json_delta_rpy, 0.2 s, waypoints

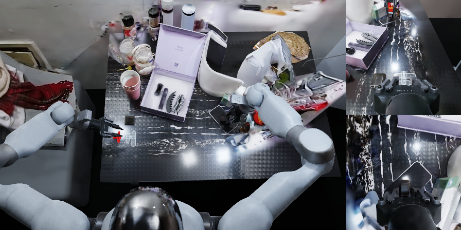R 513 -323 29, 3 26 -97, 100 -9 1, 35. L 425 179 84, 0 -71 -71, -100 1 0, 29. Camera 3 -36 1371, 37 -2 -93, 0 -100 2

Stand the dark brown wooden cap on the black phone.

{"right": {"position": {"x": -0.3, "y": 0.4, "z": 21.7}, "rotation": {"roll": 0.0, "pitch": 0.0, "yaw": 0.1}, "grip": 0.36}, "left": {"position": {"x": 0.0, "y": 0.0, "z": -0.1}}}
